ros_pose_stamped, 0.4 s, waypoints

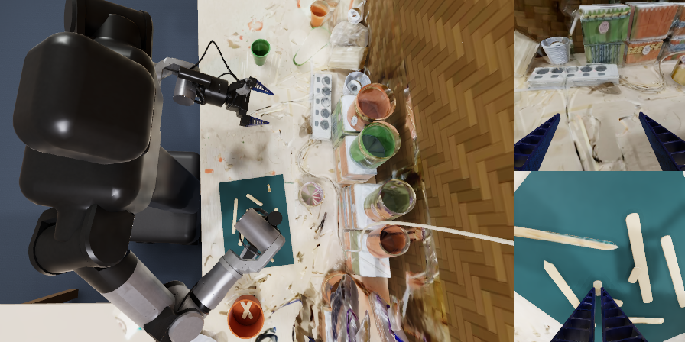R 327 -171 16, 1 0 -100, -88 47 0, 9. L 334 228 84, 95 -12 -30, -12 -99 3, 103. Camera 309 -190 1102, -1 19 -98, 100 4 0
right_pose: {position: {x: 0.3272, y: -0.1709, z: 0.0156}, orientation: {x: -0.515, y: 0.857, z: 0.000, w: 0.004}}
right_gripper: {position: 0.0095}
left_pose: {position: {x: 0.3340, y: 0.2279, z: 0.0838}, orientation: {x: 0.805, y: -0.039, z: 0.591, w: 0.045}}
left_gripper: {position: 0.1034}

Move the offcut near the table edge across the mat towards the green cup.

right_pose: {position: {x: 0.3264, y: -0.1716, z: 0.0393}, orientation: {x: -0.515, y: 0.857, z: 0.001, w: 0.003}}
right_gripper: {position: 0.0000}
